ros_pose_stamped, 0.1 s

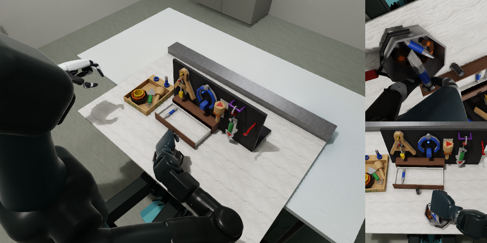R 395 -17 91, 45 15 -88, 29 91 29, 13, tips -7 77 198, 0 109 196, -12 80 139, -35 88 135, -57 99 133. L 377 350 256, 36 -63 -69, 92 38 14, 39, tips -16 76 182, -7 168 173, 5 111 123, 28 117 119, 51 127 115. Camera 28 -422 942, 47 43 -77, 67 -74 0
right_pose: {position: {x: 0.3953, y: -0.0171, z: 0.0913}, orientation: {x: 0.176, y: 0.954, z: 0.115, w: 0.212}}
right_gripper: {position: 0.0134}
right_thumb: {thumb_x: -0.0071, thumb_y: 0.0766, thumb_z: 0.1980}
right_index: {index_x: -0.0001, index_y: 0.1093, index_z: 0.1958}
right_middle: {middle_x: -0.0121, middle_y: 0.0802, middle_z: 0.1386}
right_ring: {ring_x: -0.0349, ring_y: 0.0884, ring_z: 0.1347}
right_little: {little_x: -0.0573, little_y: 0.0993, little_z: 0.1333}
left_pose: {position: {x: 0.3771, y: 0.3504, z: 0.2559}, orientation: {x: 0.533, y: 0.749, z: -0.163, w: 0.357}}
left_gripper: {position: 0.0391}
left_thumb: {thumb_x: -0.0165, thumb_y: 0.0763, thumb_z: 0.1818}
left_index: {index_x: -0.0072, index_y: 0.1681, index_z: 0.1730}
left_middle: {middle_x: 0.0049, middle_y: 0.1108, middle_z: 0.1231}
left_ring: {ring_x: 0.0280, ring_y: 0.1172, ring_z: 0.1188}
left_little: {little_x: 0.0512, little_y: 0.1274, little_z: 0.1150}

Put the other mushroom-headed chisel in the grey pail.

right_pose: {position: {x: 0.3961, y: -0.0152, z: 0.0891}, orientation: {x: 0.153, y: 0.957, z: 0.094, w: 0.227}}
right_gripper: {position: 0.0000}
right_thumb: {thumb_x: -0.0071, thumb_y: 0.0765, thumb_z: 0.1981}
right_index: {index_x: -0.0001, index_y: 0.1094, index_z: 0.1958}
left_pose: {position: {x: 0.3771, y: 0.3502, z: 0.2557}, orientation: {x: 0.534, y: 0.749, z: -0.163, w: 0.357}}
left_gripper: {position: 0.0449}
left_thumb: {thumb_x: -0.0164, thumb_y: 0.0765, thumb_z: 0.1819}
left_index: {index_x: -0.0071, index_y: 0.1675, index_z: 0.1730}
